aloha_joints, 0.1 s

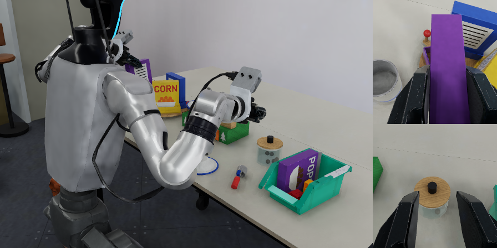R joints -5 -50 -44 -40 80 68 -14, 286 -239 172, 92 13 -38, 14 -99 -2, 30. L joints -19 71 31 -7 -100 69 32, 320 297 170, 82 -1 -57, 9 -98 15, 24. Camera -430 -789 526, 61 68 -40, 75 -67 0
[-0.338, 1.244, 0.540, -0.125, -1.742, 1.212, 0.555, 0.30, -0.090, -0.871, -0.761, -0.695, 1.392, 1.188, -0.239, 0.37]

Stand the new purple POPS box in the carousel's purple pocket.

[-0.675, 1.233, 0.235, 0.182, -1.969, 1.080, 0.909, 0.00, -0.090, -0.871, -0.761, -0.695, 1.392, 1.188, -0.239, 0.37]
